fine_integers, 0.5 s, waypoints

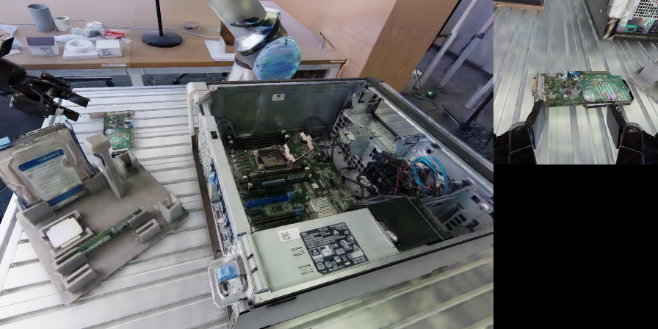R 466 133 63, -85 15 -51, 10 99 13, 64. Camera 269 689 418, -28 -64 -72, -95 29 12
46550,13283,6310,-272,-21141,-1958,6394

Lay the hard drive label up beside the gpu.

49491,27953,16542,5850,-28097,-271,6438
